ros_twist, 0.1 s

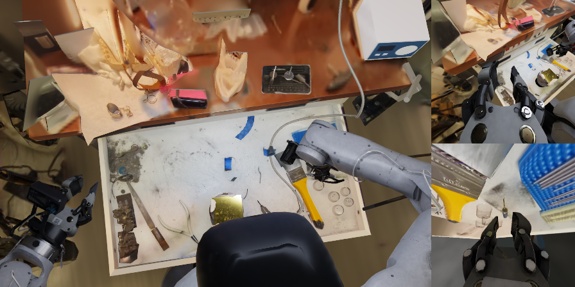R 309 -320 32, -22 -30 -93, 80 -60 0, 27. L 316 303 381, 78 -52 -36, -55 -84 1, 24. Camera 184 41 1275, 20 -3 -98, -13 -99 0

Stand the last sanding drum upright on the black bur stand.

right_twist: {linear: {x: -0.001, y: 0.005, z: -0.023}, angular: {x: 0.00, y: 0.00, z: 0.00}}
right_gripper: {position: 0.028}
left_twist: {linear: {x: 0.000, y: 0.000, z: 0.000}, angular: {x: 0.00, y: 0.00, z: 0.00}}
left_gripper: {position: 0.024}
